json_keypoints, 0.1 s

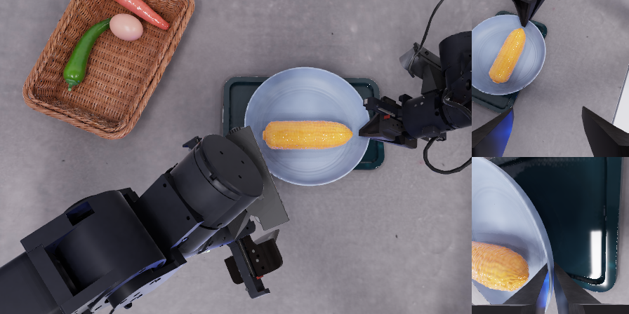R 371 -200 54, 5 56 -83, -12 -82 -56, 5. L 226 -21 217, 25 -51 -82, -92 -39 -4, 64. Camera 135 8 752, 27 0 -96, 0 -100 1
{"right": {"points": [364.5, -267.2, 153.9, 372.2, -190.2, 61.4, 369.3, -210.5, 47.6]}, "left": {"points": [195.6, 40.0, 316.2, 187.4, -37.3, 215.7, 264.4, -4.9, 219.3]}}

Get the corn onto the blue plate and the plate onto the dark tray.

{"right": {"points": [378.2, -267.0, 144.8, 385.0, -192.1, 50.8, 382.5, -208.5, 39.6]}, "left": {"points": [190.0, 44.7, 322.8, 187.5, -34.5, 223.4, 262.8, 2.0, 227.8]}}
